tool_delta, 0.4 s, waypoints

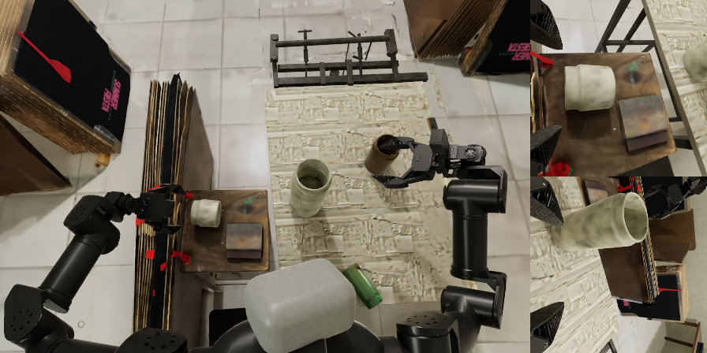R 307 1021 456, -80 54 26, 30 -1 95, 92. L -259 1179 359, 52 84 17, -12 26 -96, 92. Camera 1258, 0 93 37, 100 0 0

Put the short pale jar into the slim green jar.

R500500500500500500500 L496498591499500502500
